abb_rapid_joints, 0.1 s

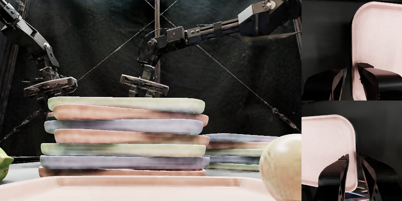R joints -26 37 -37 -7 70 71, 287 64 150, 23 27 -94, -7 -95 -29, 15. L joints 66 -14 36 -12 55 -14, 274 299 134, 14 -28 -95, -6 -96 27, 15. Camera -310 15 36, 97 1 26, 0 -100 1
T_ROB_R: MoveAbsJ [-26.1,37.1,-37.2,-6.9,70.2,70.8], vmax, fine, tool0;
T_ROB_R: g_MoveTo 15.4;
T_ROB_L: MoveAbsJ [65.6,-13.8,36.0,-12.5,55.2,-14.3], vmax, fine, tool0;
T_ROB_L: g_MoveTo 15.0;

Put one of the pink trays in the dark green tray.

T_ROB_R: MoveAbsJ [-25.3,34.8,-36.7,-6.8,73.7,70.8], vmax, fine, tool0;
T_ROB_R: g_MoveTo 24.3;
T_ROB_L: MoveAbsJ [65.7,-16.9,33.8,-12.0,60.0,-15.4], vmax, fine, tool0;
T_ROB_L: g_MoveTo 24.3;
